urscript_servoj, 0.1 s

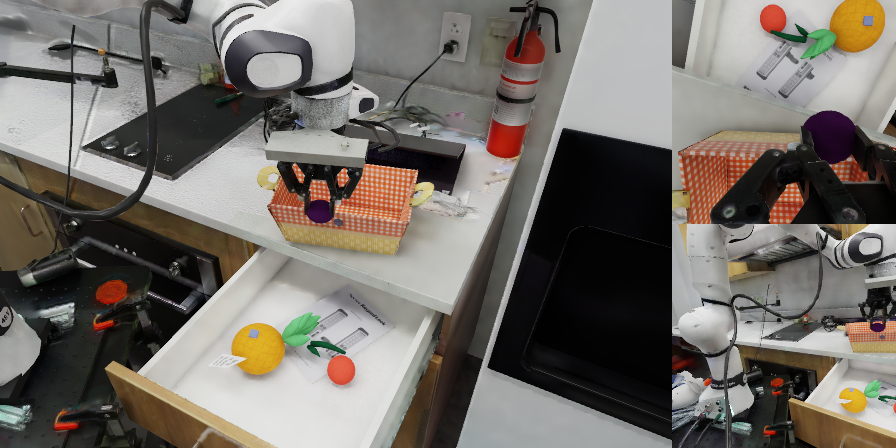R joints -4 10 16 -112 -4 121 -65, 575 109 334, -2 0 -100, -98 21 2, 38. Camera 555 -570 836, 5 78 -62, 100 -7 0
servoj([-0.0759, 0.1817, 0.2771, -1.9580, -0.0653, 2.1178, -1.1398])
rq_move(144)

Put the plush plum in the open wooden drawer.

servoj([-0.1127, 0.1358, 0.2545, -2.0646, -0.0554, 2.1992, -1.2038])
rq_move(255)
